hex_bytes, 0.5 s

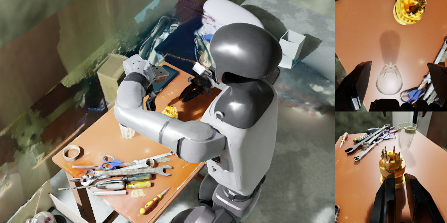R 42 980 912, -77 22 -60, -61 2 79, 12. L -75 929 840, 13 99 6, 57 -2 -82, 71. Camera 1049, -1 75 66, 100 1 0

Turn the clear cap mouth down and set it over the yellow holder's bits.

800800800800800800DAB6B87967E68117718171D0
